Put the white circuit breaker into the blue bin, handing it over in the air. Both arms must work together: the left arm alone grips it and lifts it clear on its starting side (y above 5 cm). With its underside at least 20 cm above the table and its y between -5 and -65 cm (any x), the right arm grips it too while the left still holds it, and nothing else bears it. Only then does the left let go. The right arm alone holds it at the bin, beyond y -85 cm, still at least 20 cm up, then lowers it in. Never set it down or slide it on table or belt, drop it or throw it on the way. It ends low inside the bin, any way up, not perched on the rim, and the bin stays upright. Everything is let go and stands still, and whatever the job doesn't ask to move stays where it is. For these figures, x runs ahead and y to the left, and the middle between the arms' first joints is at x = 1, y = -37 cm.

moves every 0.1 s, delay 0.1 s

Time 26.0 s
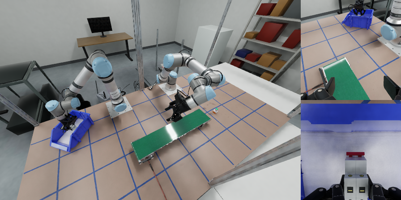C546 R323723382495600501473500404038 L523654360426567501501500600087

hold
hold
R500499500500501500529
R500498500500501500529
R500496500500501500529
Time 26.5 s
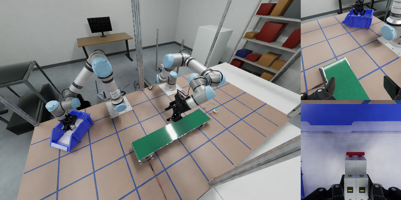C546 R323724382495600501473500404038 L523654360426567501501500600087

R500494500500500500529
R499478500500500501528
R499464499500500501512
R499442499
R499425499
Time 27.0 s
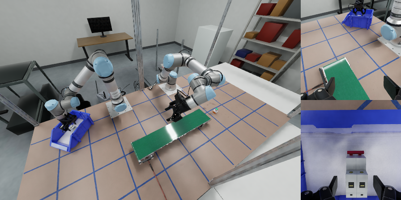C546 R324718382495600501472500404066 L523654360426567501501500600087

R499418499
R500417500
R500437500
R500457500
R500475500
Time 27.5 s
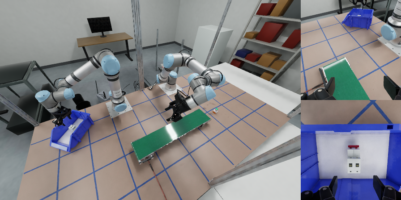C546 R324697381495600501472500404066 L523654360426567501501500600087

R500487500
R499493500
R499496500
hold
hold
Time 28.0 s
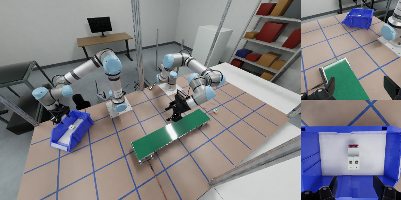C546 R324693381495600501472500404066 L523654360426567501501500600087

hold
R500502500
R500502500
R500502500
R501502501
R501502501
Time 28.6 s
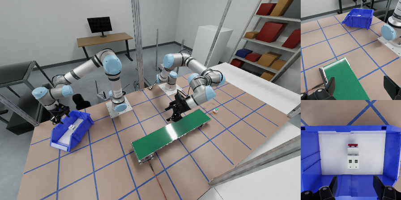C546 R323693381495600501473500404066 L523654360426567501501500600087

hold
hold
hold
hold
hold
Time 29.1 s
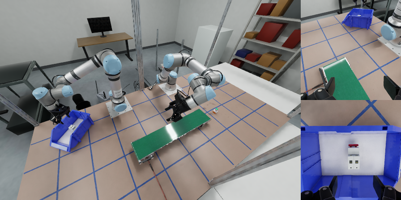C546 R324694382495600501472500404066 L523654360426567501501500600087

hold
hold
hold
hold
hold
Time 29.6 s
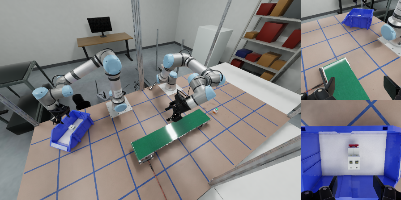C546 R324694382495600501472500404066 L523654360426567501501500600087

hold
hold
hold
hold
hold
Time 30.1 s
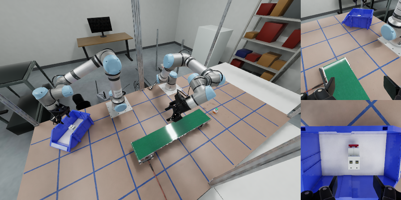C546 R324694382495600501472500404066 L523654360426567501501500600087

done
